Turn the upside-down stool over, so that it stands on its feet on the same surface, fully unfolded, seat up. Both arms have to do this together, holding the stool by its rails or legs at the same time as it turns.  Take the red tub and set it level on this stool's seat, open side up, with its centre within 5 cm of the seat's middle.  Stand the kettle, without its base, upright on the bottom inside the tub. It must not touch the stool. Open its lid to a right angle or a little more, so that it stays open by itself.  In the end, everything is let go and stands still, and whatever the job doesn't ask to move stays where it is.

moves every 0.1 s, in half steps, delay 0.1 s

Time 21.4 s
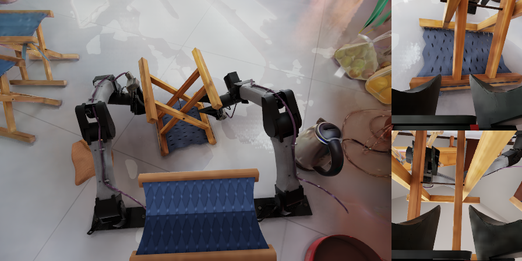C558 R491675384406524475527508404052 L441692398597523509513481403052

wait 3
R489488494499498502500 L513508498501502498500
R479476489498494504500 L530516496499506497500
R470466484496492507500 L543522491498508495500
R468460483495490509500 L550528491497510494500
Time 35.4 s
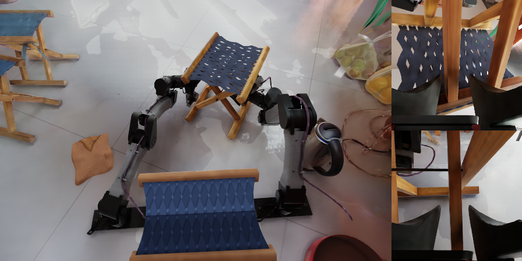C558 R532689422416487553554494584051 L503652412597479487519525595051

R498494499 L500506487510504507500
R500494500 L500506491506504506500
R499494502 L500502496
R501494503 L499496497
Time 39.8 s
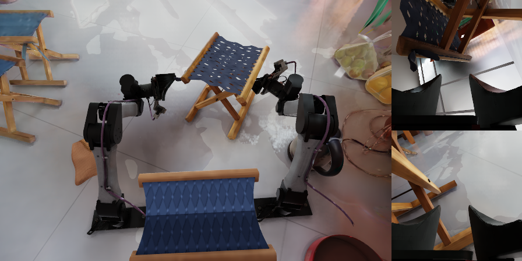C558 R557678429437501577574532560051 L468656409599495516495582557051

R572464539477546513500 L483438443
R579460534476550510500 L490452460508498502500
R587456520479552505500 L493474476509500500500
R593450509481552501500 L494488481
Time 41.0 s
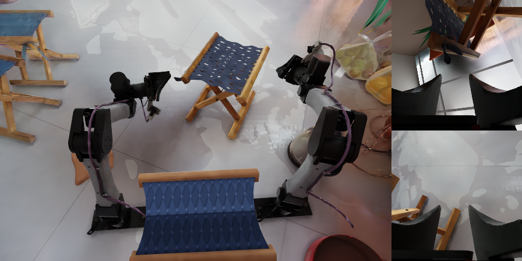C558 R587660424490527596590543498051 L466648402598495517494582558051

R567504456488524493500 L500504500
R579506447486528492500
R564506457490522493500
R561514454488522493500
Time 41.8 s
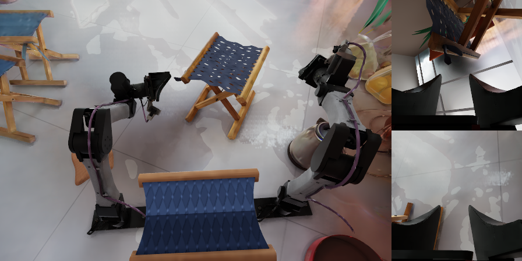C558 R605651410514533593589537474051 L466648401598495517494582557051

R559536441482524499500
R569536431481528501500
R556534446484522500500
R554534447486522501500
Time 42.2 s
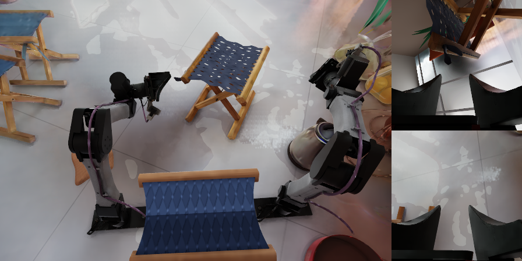C558 R614650401525537589586535462051 L466648402598495517494582557051

R555540441483524502500
R564542428482530504500
R551538443485524503500
R549538442486526504500
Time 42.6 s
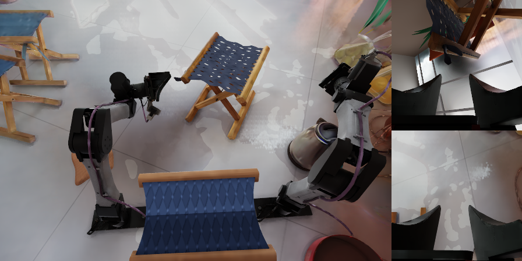C558 R622650392535541584580533450051 L466648402598495517494582557051

R551546434483528507500
R560548423482532508500
R546542443487526507500
R543544441487526507500
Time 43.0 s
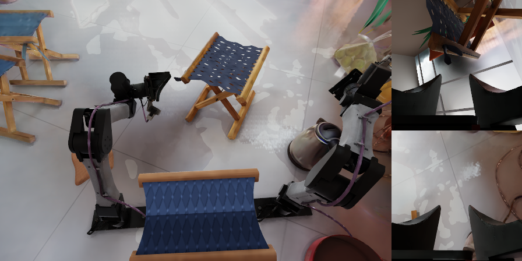C558 R629650382546544577573531439051 L466648402598495517494582557051

R543550432485530510500
R550552420483534511500
R552550417484536509500
R550552416485538510500
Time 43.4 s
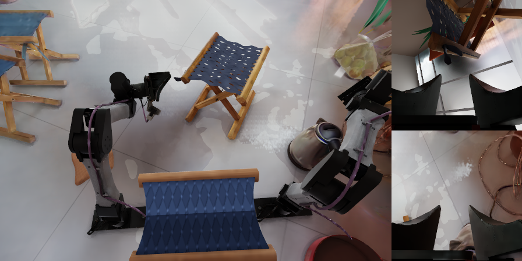C558 R636651372555548568563529428051 L466648402598495517494582557051

R547554416485538510500
R544558415485538510500
R541558411484538509500
R538558413484538509500
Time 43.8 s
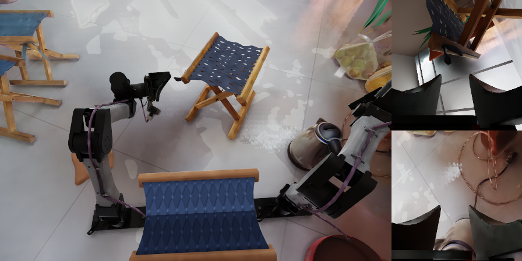C558 R643653359566551555548527417051 L466648402598495517494582557051

R536560413484538509500
R535562410485538510500
R531564410485538510500
R527564408484538509500
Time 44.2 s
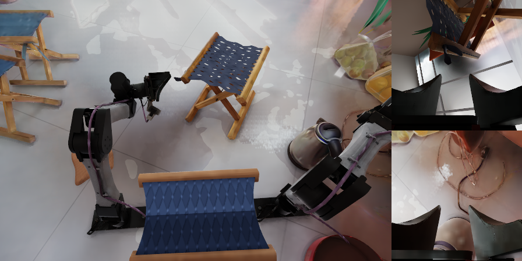C558 R649657346574554539532524408051 L466648402598495517494582557051

R524566409484538509500
R523566406484536509500
R520568404484536509500
R515568404483536507500
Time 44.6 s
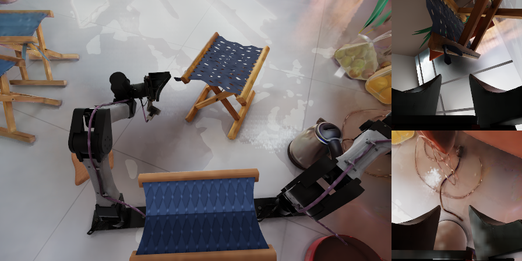C558 R653661333579557523514519403051 L466648402598495517494582557051

R513568405483538507500
R509554432487528507500
R507554429487528507500
R506558421488530505500
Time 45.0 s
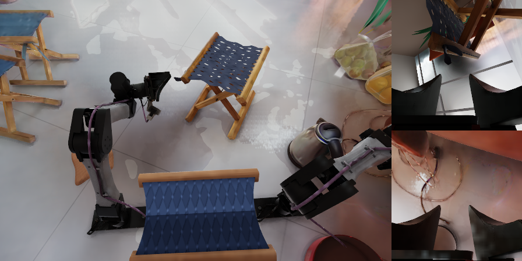C558 R655666320582557506498514401051 L466648402598495517494582557051

R503566406486534506500
R500558428487526507500
R496556427486526509500
R495556420487528507500
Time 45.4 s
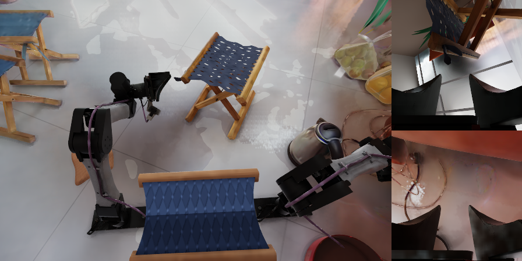C558 R656671310582557494486510402051 L466648402598495517494582557051

R492562405485534508500
R490556426486526509500
R486554424488526509500
R486554417489528508500
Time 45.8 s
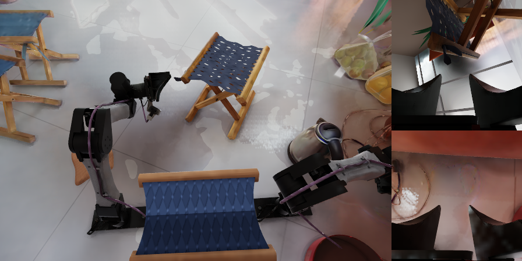C558 R656675299581556480472507404051 L466648402598495517494582557051

R481558404487534507500
R482552429488524509500
R474550429487524511500
R472548421488528509500
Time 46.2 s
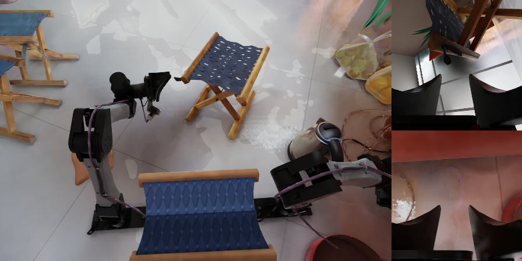C558 R655678288578554468459505409051 L466648402598495517494582557051

R467552405489534508500
R462552402491536509500
R456550404491536509500
R455546410491534509500
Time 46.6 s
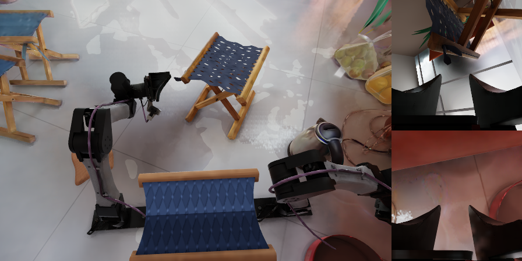C558 R652681274572552453444504417051 L466648402598495517494582557051

R452544413491534509500
R451542419493532510500
R452540429493528510500
R456538442495524509500
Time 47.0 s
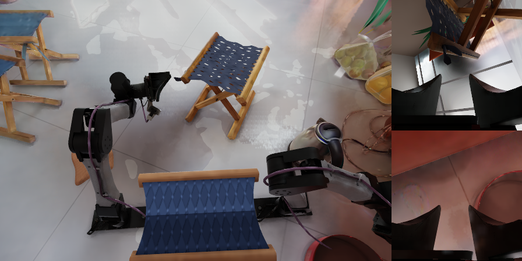C558 R646683259563548439429503430051 L466648402598495517494582557051

R465538460496516512500
R467538469496514512500
R470536472497512510500
R468536471497512510500
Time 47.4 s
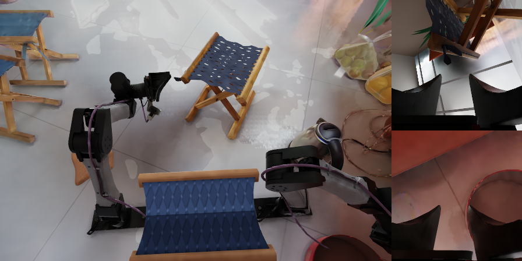C558 R644683255559547434424503435051 L466648402598495517494582557051

R469536474497510510500
R471536478496510512500
R471538478498508512500
R471536478498510512500
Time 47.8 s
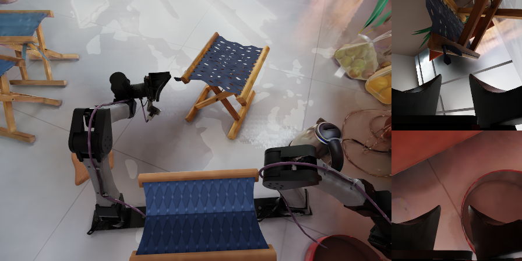C558 R642683252557545431422504438051 L466648402598495517494582557051

R472536480498508512500
R477536488499506511500
R478536490501504512500
R481536492500504513500
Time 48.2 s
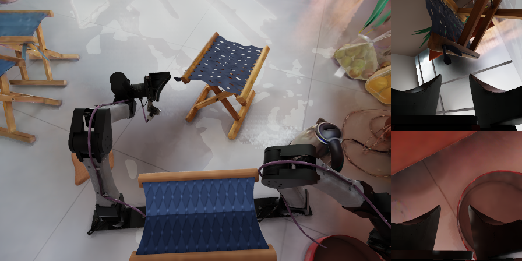C558 R640683249555544429420504440051 L466648402598495517494582557051

R482536495500504513500
R482536495500504513500
R482536495501504512500
R486532497501502512500
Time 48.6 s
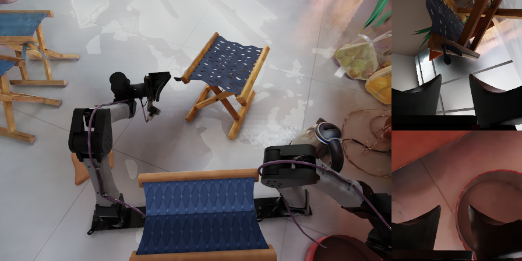C558 R639685249554545429420502440051 L466648402598495517494582557051

R490522497500502509500
R495510497
R497504496
hold
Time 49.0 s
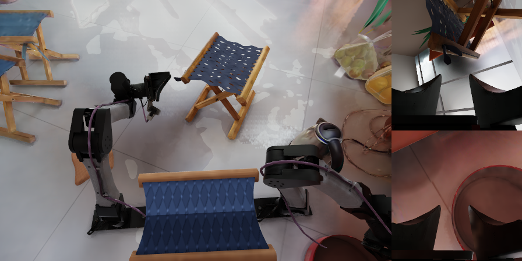C558 R638687249552547428419499441051 L466648402598495517494582557051

hold
hold
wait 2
R503518499501500498484
R504534500501500498484
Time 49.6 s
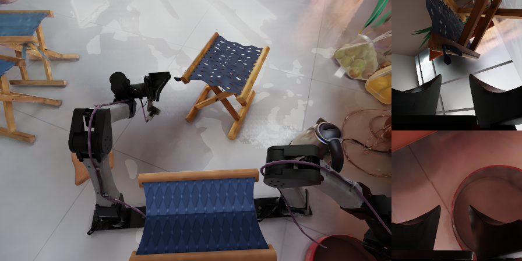C558 R638688248552545428419500441045 L466648402598495517494582557051

R502548501503500504491
R502546501
R504536500
R504530502
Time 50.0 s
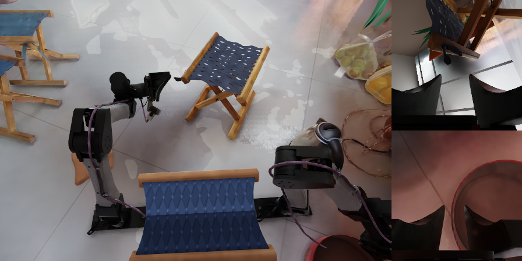C558 R639694248551546428419499441036 L466648402598495517494582557051

R502524501
R502520501
R502516501
R502518501
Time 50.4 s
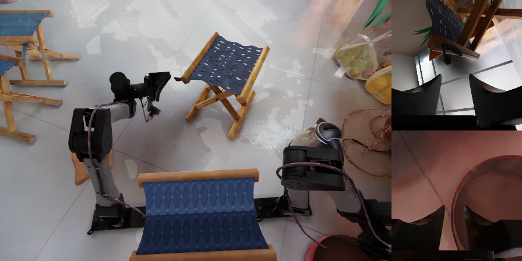C558 R639698248551547428419499442036 L466648402598495517494582557051

R504518502
R502518501
R501510503
R501504503
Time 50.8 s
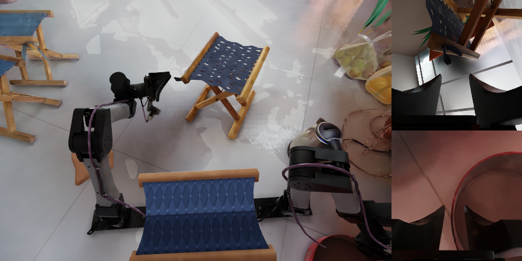C558 R639701248551547428419498442036 L466648402598495517494582557051

hold
hold
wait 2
R502500501501498498464
R502500501501498498464
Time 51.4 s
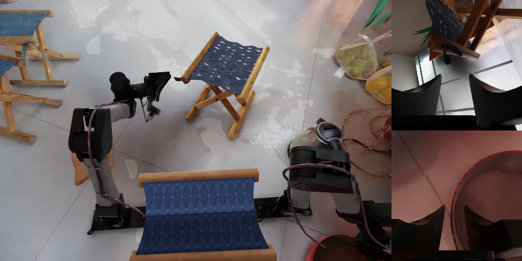C558 R639701248551547428419498442026 L466648402598495517494582557051

R502500501501498498484
R501502503500500500494
R501502503500500500494
R501502503500500500494
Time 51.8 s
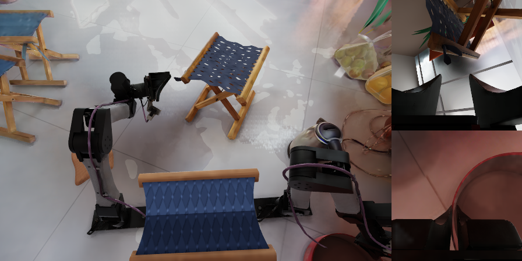C558 R639701248551547428419499441006 L466648402598495517494582557051

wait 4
R499478502500500500494
R500454504500498500494
R519448528500484500494
R545442551499470497494
R558440552498468492494
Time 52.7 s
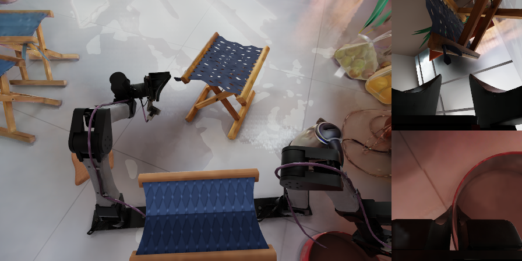C558 R637701251550552431421496439006 L466648402598495517494582557051

R563440559498464492494
R562440565498462492494
R557442558495466493494
R558438561496466491494
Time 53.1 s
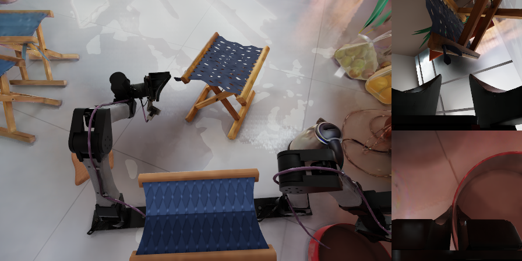C558 R644700263562555444435498424006 L466648402598495517494582557051

R557440567496462491494
R553442562496466491494
R552442569498464492494
R551444573499462493494
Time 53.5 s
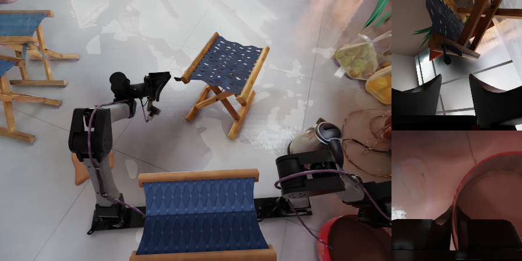C558 R648698272570556455447499415006 L466648402598495517494582557051

R551444570498464492494
R550448577499464493494
R547450582499462493494
R544450578501464494494
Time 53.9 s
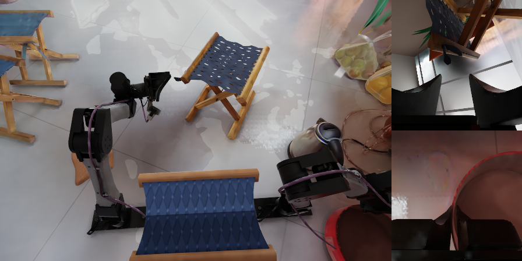C558 R652696284576557469462501407006 L466648402598495517494582557051

R542448582502464492494
R544446587502462492494
R542448586502462492494
R540446590504462493494
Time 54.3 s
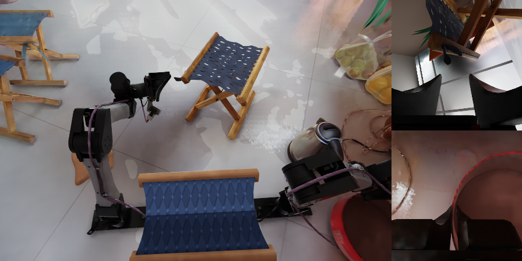C558 R656695297579559485479503402006 L466648402598495517494582557051

R537446592504462493494
R536444594505462491494
R535444596507462492494
R531444598507462492494
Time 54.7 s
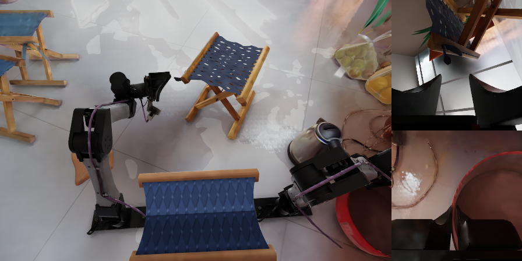C558 R659693310579561501496507400006 L466648402598495517494582557051

R528444599508462493494
R526442600509462491494
R523440601509462491494
R522440603509462491494
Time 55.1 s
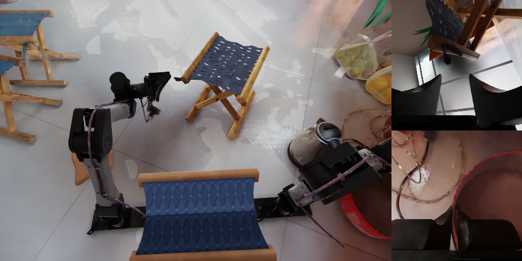C558 R660692324576562517512512401006 L466648402598495517494582557051

R516438604509460491494
R514436605509460491494
R509436605511460492494
R507434606511460492494
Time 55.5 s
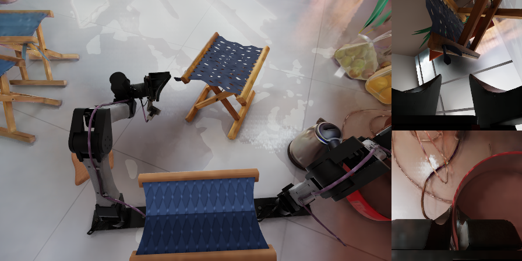C558 R660690338570563532529516406006 L466648402598495517494582557051

R502432606511460492494
R499432604511460492494
R494428604512458491494
R490424603512458491494
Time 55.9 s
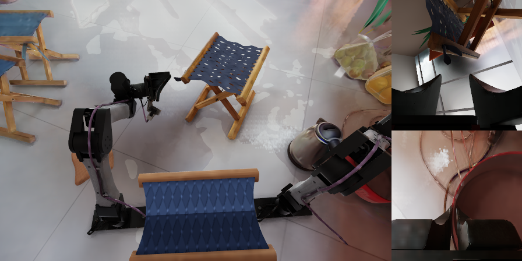C558 R659687352562564546544521413006 L466648402598495517494582557051

R486422602512458491494
R480420600513458489494
R474418599513458489494
R470418598513458489494
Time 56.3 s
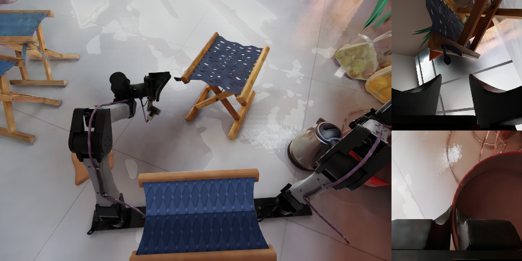C558 R655682366551563558557525422006 L466648402598495517494582557051

R465414595513458489494
R460412592514458487494
R456410590514456487494
R470420568512466486494
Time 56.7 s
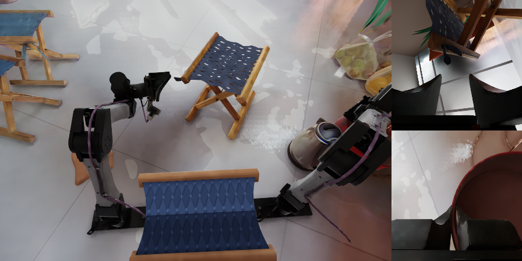C558 R648677378540562567570527434006 L466648402598495517494582557051

R466418563512466486494
R459416564512466486494
R451410569513464484494
R461414561515468485494
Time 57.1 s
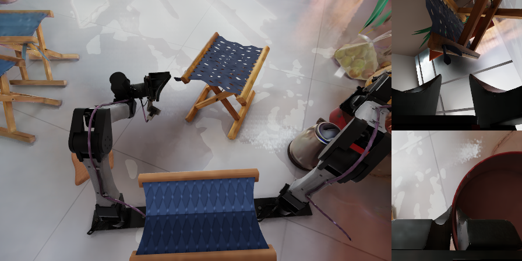C558 R642672386531561573578527444006 L466648402598495517494582557051

R445404564516462483494
R426394569514456483494
R440404561514464483494
R465418545516474483494
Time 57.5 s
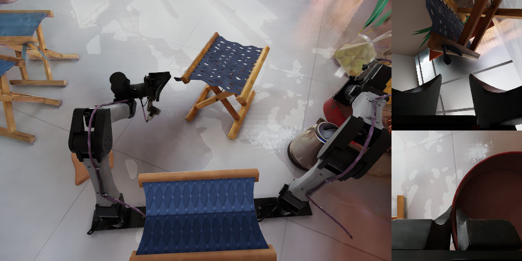C558 R630664395518559579588527460006 L466648402598495517494582557051

R490438522514486487494
R502448513510490490494
R503448511510492490494
R505448512511492488494
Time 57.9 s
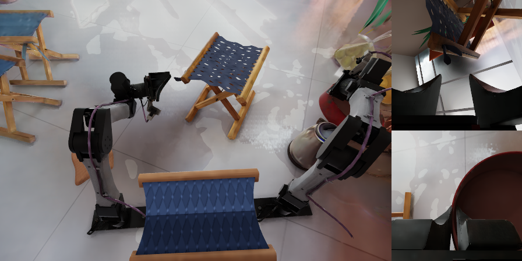C558 R628663397516558580589526463006 L466648402598495517494582557051

R503452511510494490494
R502466505508494493494
R501476503505496496494
R498486499
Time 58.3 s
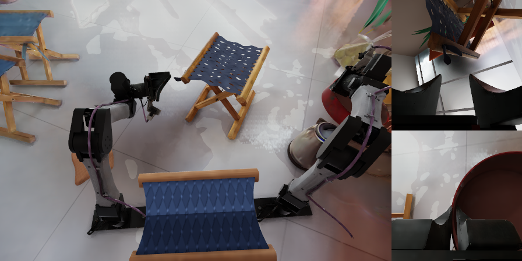C558 R629658398515555582591524467006 L466648402598495517494582557051

R501488498
R499494497
R499496497
R501496498
R501496498
R501496498
R501496498
R501496498
R501496498
R501496498
R500496500
R498496499
R498496499
R498496499
R498496499
R462472516502488496494
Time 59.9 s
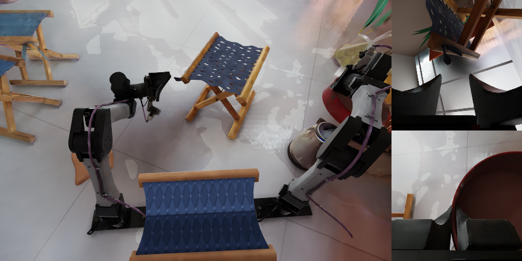C558 R629657398515554583592524468006 L466648402598495517494582557051

R426450533504474493494
R398428542507464488494
R379418548509458482494
R375422537508458481494
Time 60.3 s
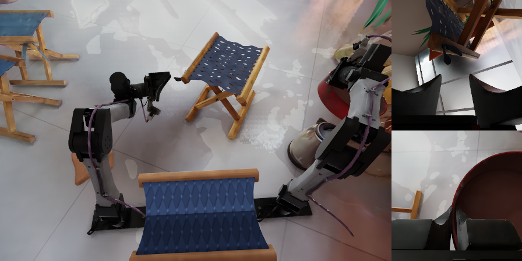C558 R619649402507553584595522478006 L466648402598495517494582557051

R378426528508458481494
R395440518507464483494
R407450513506468485494
R416458509505472487494
